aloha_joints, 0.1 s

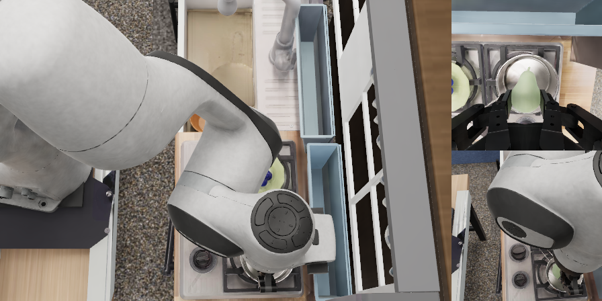R joints -27 3 2 -153 1 155 -72, 380 -177 84, 0 1 -100, 2 -100 -1, 36. Camera 318 -285 1027, 0 29 -96, 100 -1 0
[-0.469, 0.048, 0.030, -2.663, 0.018, 2.710, -1.264, 0.42]

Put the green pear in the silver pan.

[-0.459, 0.122, 0.026, -2.634, -0.019, 2.756, -1.211, 0.00]
